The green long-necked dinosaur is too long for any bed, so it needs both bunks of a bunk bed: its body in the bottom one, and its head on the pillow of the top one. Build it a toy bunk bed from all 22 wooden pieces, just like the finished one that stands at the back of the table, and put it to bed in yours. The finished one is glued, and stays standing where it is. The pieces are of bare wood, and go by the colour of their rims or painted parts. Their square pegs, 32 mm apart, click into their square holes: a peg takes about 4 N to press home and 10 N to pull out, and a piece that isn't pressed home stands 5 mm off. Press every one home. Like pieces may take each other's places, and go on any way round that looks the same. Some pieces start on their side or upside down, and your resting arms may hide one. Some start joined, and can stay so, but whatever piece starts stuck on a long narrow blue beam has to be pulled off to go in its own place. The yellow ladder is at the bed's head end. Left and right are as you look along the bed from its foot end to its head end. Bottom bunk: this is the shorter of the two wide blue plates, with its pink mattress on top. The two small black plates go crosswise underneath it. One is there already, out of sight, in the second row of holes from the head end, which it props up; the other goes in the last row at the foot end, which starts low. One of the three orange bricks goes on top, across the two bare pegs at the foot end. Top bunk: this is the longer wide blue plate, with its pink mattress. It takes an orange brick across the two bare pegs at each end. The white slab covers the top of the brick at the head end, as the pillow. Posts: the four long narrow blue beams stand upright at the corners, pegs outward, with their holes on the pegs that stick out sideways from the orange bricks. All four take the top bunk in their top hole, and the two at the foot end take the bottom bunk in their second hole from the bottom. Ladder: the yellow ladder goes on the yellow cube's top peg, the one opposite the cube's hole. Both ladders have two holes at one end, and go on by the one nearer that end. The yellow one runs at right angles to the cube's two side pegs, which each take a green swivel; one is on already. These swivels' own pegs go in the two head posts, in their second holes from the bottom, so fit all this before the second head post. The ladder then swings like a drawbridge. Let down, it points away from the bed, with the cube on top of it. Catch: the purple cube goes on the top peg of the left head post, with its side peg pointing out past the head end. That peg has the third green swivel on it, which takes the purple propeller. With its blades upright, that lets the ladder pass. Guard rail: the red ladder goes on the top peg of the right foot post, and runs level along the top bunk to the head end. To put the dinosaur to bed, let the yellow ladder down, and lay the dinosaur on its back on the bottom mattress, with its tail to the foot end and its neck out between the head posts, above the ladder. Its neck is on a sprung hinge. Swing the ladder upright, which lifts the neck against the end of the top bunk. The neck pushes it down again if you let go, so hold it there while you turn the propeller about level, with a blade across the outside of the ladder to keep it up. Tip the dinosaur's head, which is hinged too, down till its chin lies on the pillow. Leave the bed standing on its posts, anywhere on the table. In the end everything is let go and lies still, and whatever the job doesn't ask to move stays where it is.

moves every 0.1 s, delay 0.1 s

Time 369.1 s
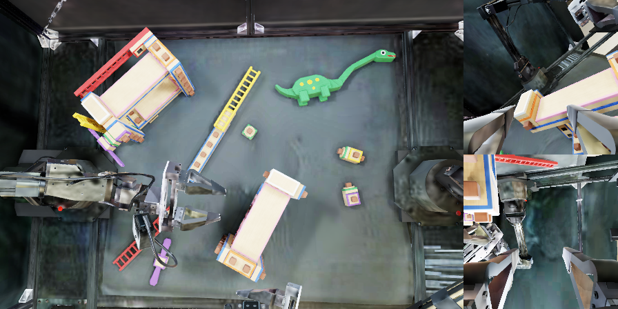C584 R493651190404520521477495403054 L489653241598514483522437575055

R462462513500491507500 L504497521511495503500
R469467516500494506500 L504496517508496502500
R474470517501495505500 L504494516507496502500
R478472514502495505500 L504494514506496502500
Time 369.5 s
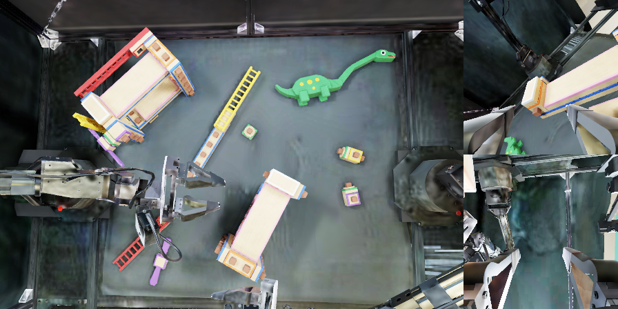C584 R484644191402517511488495401054 L489654246597521489523429567055

R480472515501495505500 L504494513505497501500
R482474517501497505500 L504494512504497501500
R485476516501498505500 L504493511504497500500
R487477515501498505500 L504492509503498500500
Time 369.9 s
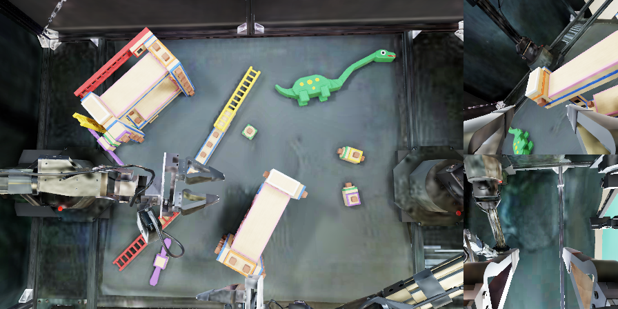C584 R479640192401515504496496400054 L488655249596525493524426562055

R489479514501499504500 L504492508502498499500
R489480515501499504500 L505492508502498499500
R489479516500500504500 L505492508
R489480515500500504500 L505493508502498500500
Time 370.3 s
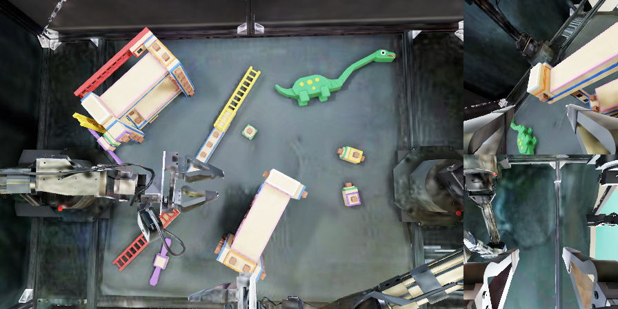C584 R477638192401514500500498400054 L488655250596527494525424560055

R491482514500501503500 L505492507
R493484514500502503500 L505492505
R495486514500502503500 L505491504
R495488513499502503500 L505491504
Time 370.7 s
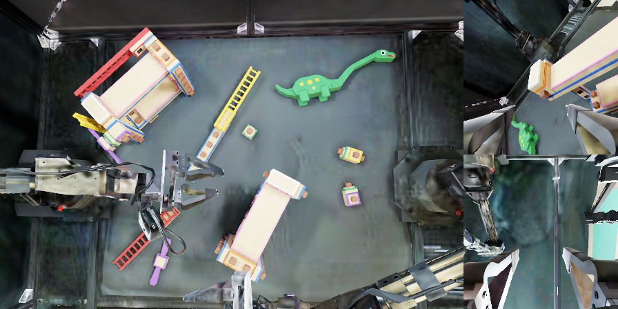C584 R475637192401513498501498400054 L488656251596528495525423559055

R495488514500502503500 L505491504
R496488513499502502500 L504494503
R496490511499502502500 L502497502
R498491507
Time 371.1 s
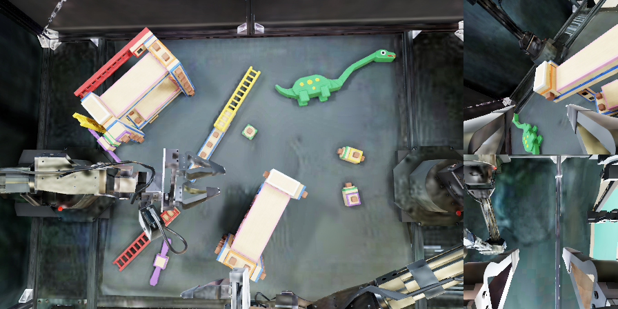C584 R474635195401512500500498400054 L489653252596526496523423559055

R500493503
R501495501
R501495500
R501496500
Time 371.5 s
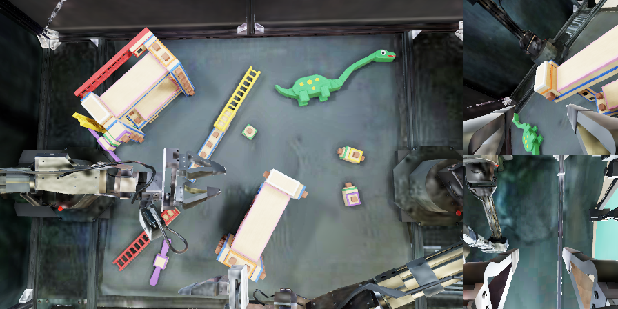C584 R474634196401511500500498400054 L489653252596527496523423559055

R501497500
hold
hold
hold
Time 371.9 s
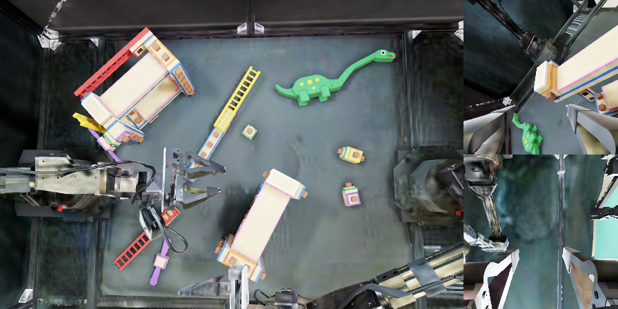C584 R474634196401511500500498400054 L489653252596527496523423560055

hold
R491491506503496501500 L498502508505498502500
R481482514506491502500 L496504515509497505500
R476476519508489503500 L495505519511496507500
R476475525511488503500 L494504522513496508500
R479477525513487502500 L493505523514496508500
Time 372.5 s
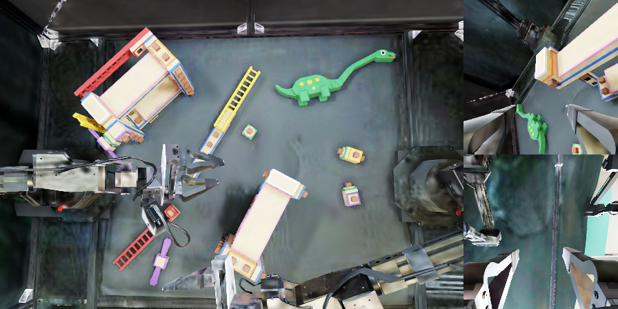C584 R467626202401508490511505401054 L487656258594534503528418551055

R484483520511489501500 L494503519512496507500
R487486524512489500500 L493504519512496508500
R488487529514488500500 L492506520514496510500
R491493523512490499500 L493505517513497508500
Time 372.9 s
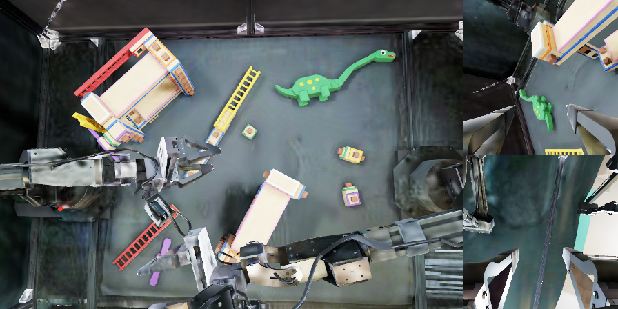C584 R462619210403508476525520405054 L485658265589543511536416541055

R493496530512492498500 L493505518515497509500
R495500532514491497500 L492505519517499510500
R496501527512492497500 L493504517514499509500
R498505534512494496500 L493506514512500509500
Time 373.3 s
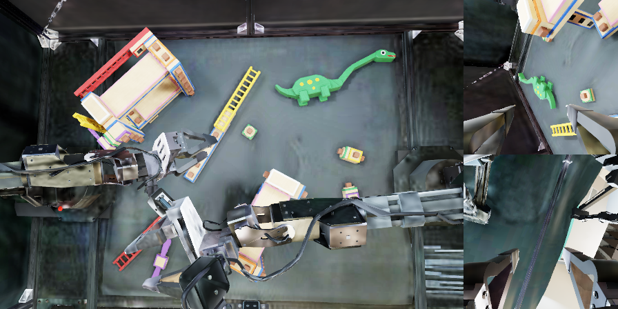C584 R461615222406513468534535413054 L482660271584551521544415528055

R501508535513494494500 L493508514512500510500
R502507533513494494500 L493509513511500510500
R504509537512495493500 L494509512511501511500
R506512537512494493500 L494510512511502511500
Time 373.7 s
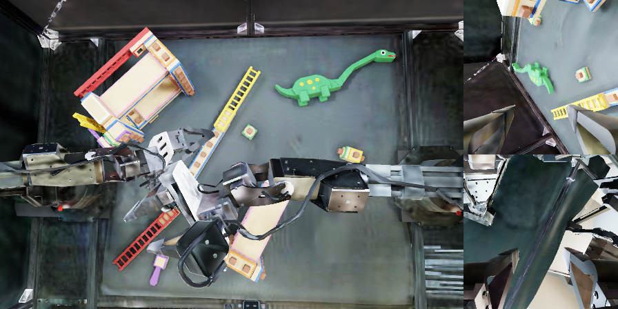C584 R463614234409523465542546422054 L480663275577557528555418517055

R508513539512494492500 L494511511510502512500
R510513539511495492500 L495511510509502512500
R512514539511496491500 L495512508509502512500
R514513538510497491500 L495512507509503511500
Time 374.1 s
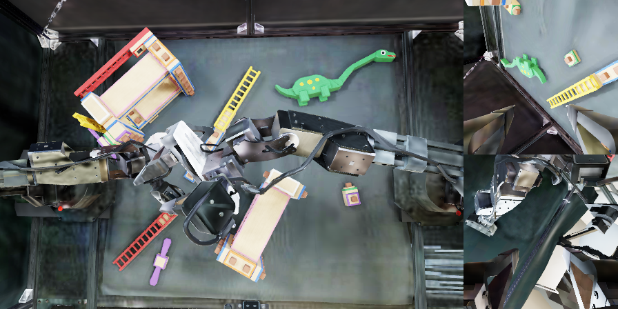C584 R466616246413533464549553431054 L478666278570563532565424508055

R509512527507498493500 L496508505507503508500
R510513527506498493500 L499508502507504508500
R513514528506497492500 L499511501507505510500
R516514533507497491500 L499514500508506511500
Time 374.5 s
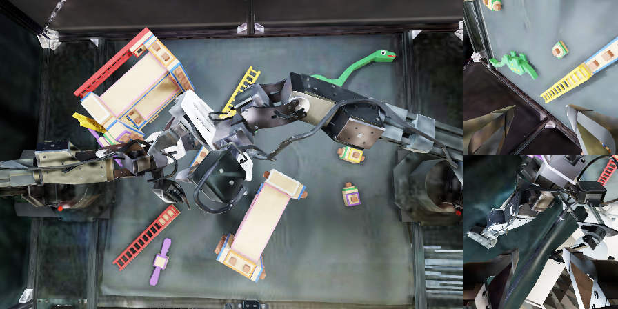C584 R472617257417544466555557438054 L477669280564568535573431500055

R511513528505499492500 L499510499506505508500
R512515527504499492500 L500510497506505508500
R514517527504498491500 L500511497506507510500
R517519532505498489500 L500514496507508512500
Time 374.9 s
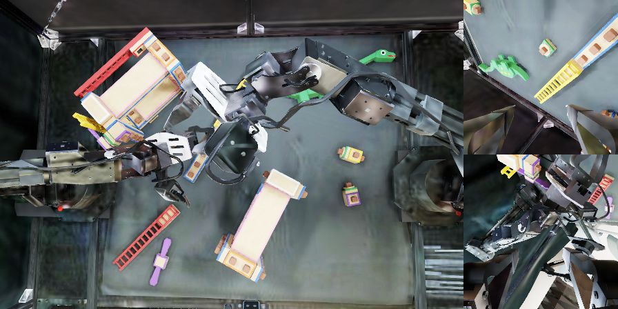C584 R478620268422555469562557445054 L476674280558573537581441490055

R512516526503499492500 L500510497505506508500
R512519524502499491500 L500511495505506508500
R513523525502499490500 L500512495506507510500
R516528530502499488500 L499514495507508512500
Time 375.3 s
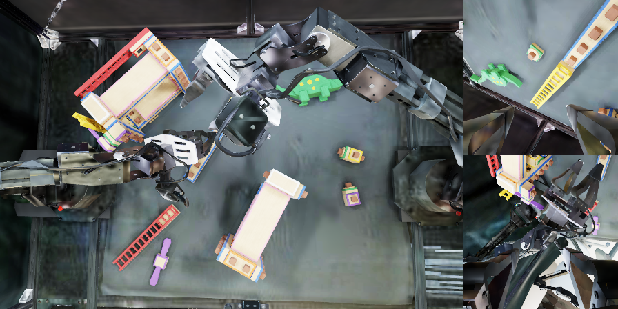C584 R484623278428564472567553449054 L476678280552577537586451483055

R511522524501500491500 L499510496506507508500
R510526522500500490500 L499510496505507508500
R509532521499499489500 L499512496506508510500
R510537524498499487500 L498514495507509512500
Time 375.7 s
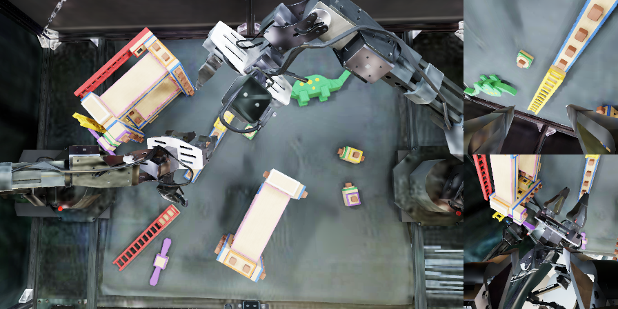C584 R488629286435571475572548449054 L476682279547580538588460475055

R507529520498499491500 L499510496505507509500
R503532515497499492500 L499509496505507508500
R499539512496499491500 L498511497506508510500
R498547512495499489500 L497513496506509511500
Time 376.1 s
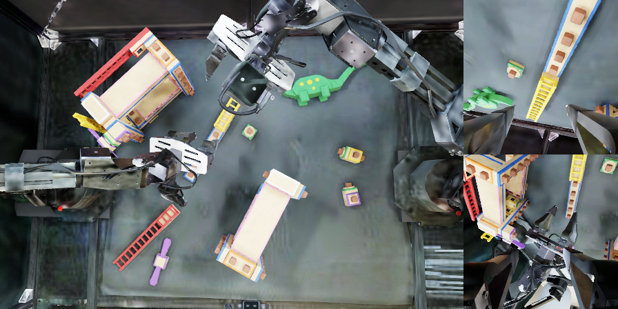C584 R491638293443578474576539449054 L476686279540583539590471467055

R499536509496499492500 L498509496505507509500
R497535507495499493500 L498509496505507509500
R495540505494499493500 L497510496506508510500
R494548504493499492500 L496512496506510511500
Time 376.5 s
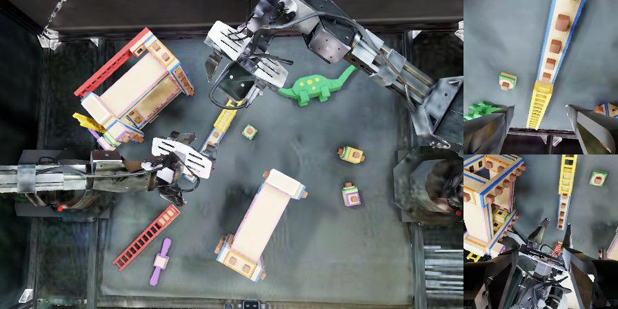C584 R490651297451582471580529448054 L475690278533585540590485459055

R496536502495499494500 L497509497505508509500
R497537501495499494500 L499512500504507508500
R497542501494499493500 L501517503504507508500
R497549500493499492500 L501522504505507508500
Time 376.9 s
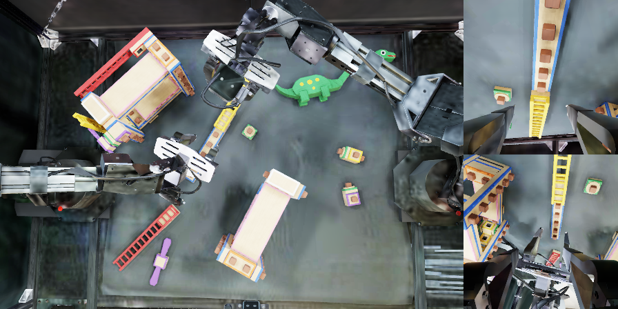C584 R489662298457584468582521447054 L475695277528587541587495452055

R498538498494499494500 L501516504504506506500
R499538498494499494500 L500507503503504504500
R500543498494499493500 L499501501502503502500
R500547497493499492500 L498499502
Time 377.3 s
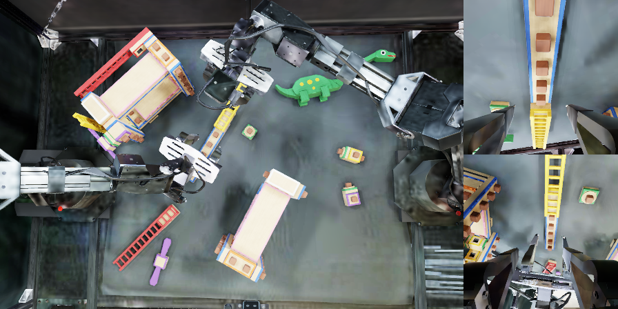C584 R489674299464586464583513446054 L476699278525587542586500448055

R501538497494499494500 L498499502
R500531495495499496500 L498499502
R499528493496499497500 L498499501
R499528492496499497500 L498499501
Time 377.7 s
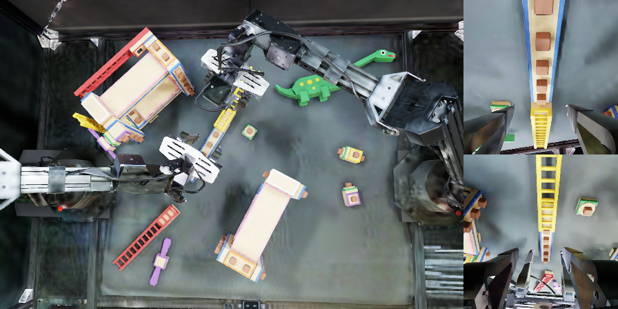C584 R489684299468586461583507445054 L476699278526587542585501447055

R500526491496499496500 L498499501
R499522490496499497500 L498500501
R499520489496498497500
R499518489496498498500
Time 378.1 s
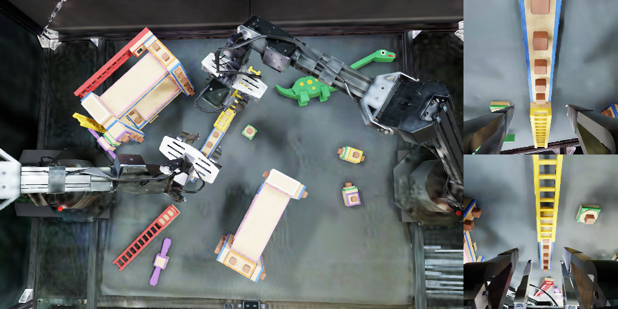C584 R488689299470587461583504445054 L476699278525587543585502447055

R499517489496499498500
R499517488497499498500
R500517488497498498500
R500514489497498498500
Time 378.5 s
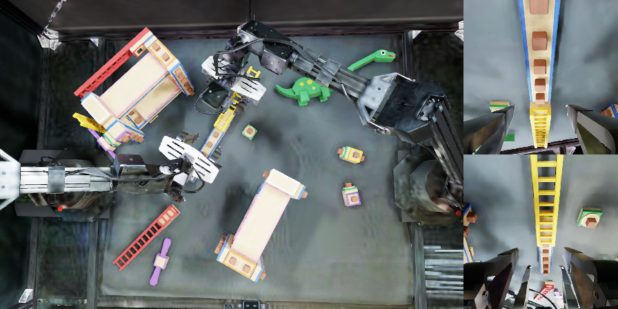C584 R488692298470587460583503444054 L476699278525587543585502447055

R501512490497498498500
R501510491497498499500
R501509491497498499500
R501508491497499499500
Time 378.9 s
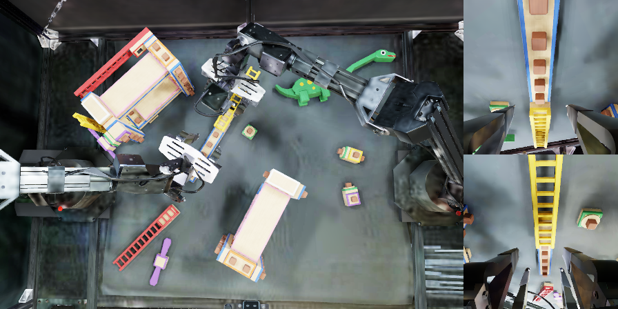C584 R488693298471587460583503445054 L476699278525587543585502447055

R500507491497499499500
R499506493
R500504495
R500502497
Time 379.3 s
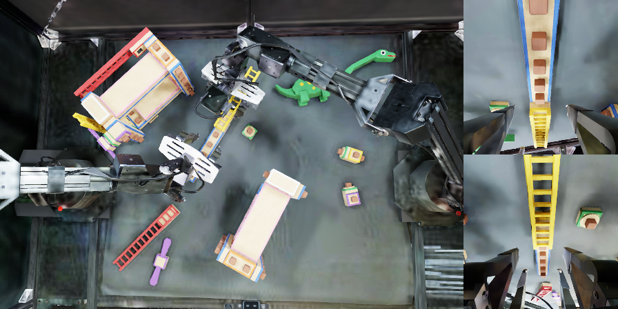C584 R488695296471586458584501445054 L476699278525587543585502447055

hold
hold
hold
R497509496 L503509504
R495517493 L505516508
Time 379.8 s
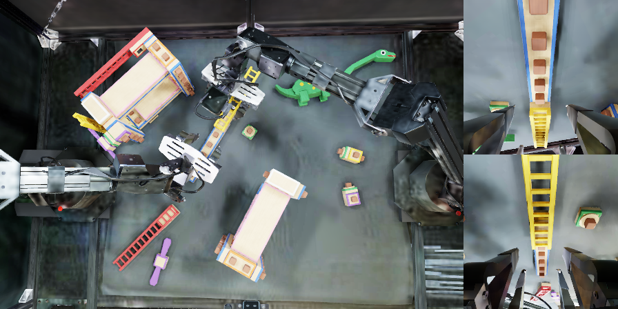C584 R488696296472586458584500445054 L476699278526587543584502446055

R495515491 L505516508
R495514492 L504516507
R496513493500499500500 L504516506
R496513494 L505515506
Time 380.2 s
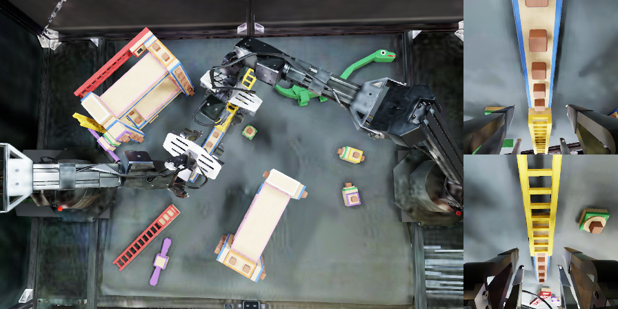C584 R487701293472586457584500445054 L477704281525587543584502446055

R496511494 L505513506
R497507496 L504509505
R497507497 L505508503
R498507497 L505507503
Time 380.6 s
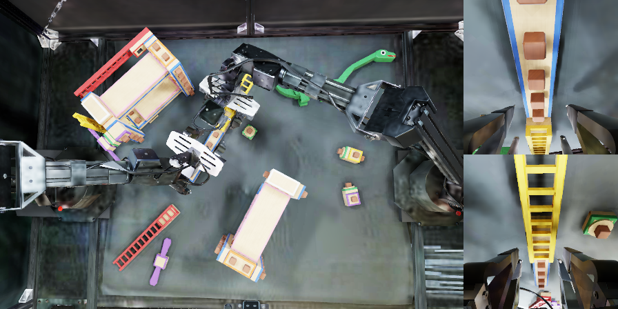C584 R485704291472586457584500446054 L478708283525587543584502446055

R497507496 L506507503
R498508495 L507507504
R498505497 L506505503
R499503498 L504502502
